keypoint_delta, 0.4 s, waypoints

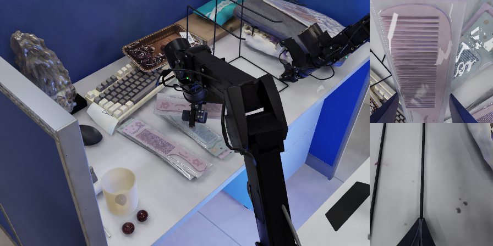R 311 831 1060, -49 78 38, 76 16 63, 4. L 42 737 829, 16 87 46, -17 48 -86, 61. Camera 843, 0 70 72, 100 0 0

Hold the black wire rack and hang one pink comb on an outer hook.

R499500498503501501496499496 L522489460533461581470450537
